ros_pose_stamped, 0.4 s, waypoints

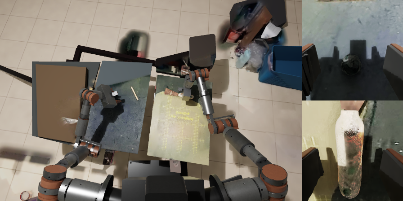R 570 -190 38, -1 0 -100, 99 -16 -1, 53. L 534 272 75, 21 -48 -85, -92 -40 0, 56. Camera 79 33 1346, 32 1 -95, -1 -100 -1
right_pose: {position: {x: 0.5696, y: -0.1899, z: 0.0377}, orientation: {x: -0.763, y: -0.647, z: 0.004, w: 0.000}}
right_gripper: {position: 0.0527}
left_pose: {position: {x: 0.5335, y: 0.2719, z: 0.0750}, orientation: {x: 0.803, y: -0.529, z: 0.229, w: 0.150}}
left_gripper: {position: 0.0565}

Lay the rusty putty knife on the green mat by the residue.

right_pose: {position: {x: 0.5701, y: -0.1905, z: 0.0624}, orientation: {x: -0.762, y: -0.647, z: 0.004, w: 0.001}}
right_gripper: {position: 0.0516}
left_pose: {position: {x: 0.5333, y: 0.2719, z: 0.0747}, orientation: {x: 0.803, y: -0.529, z: 0.229, w: 0.150}}
left_gripper: {position: 0.0564}
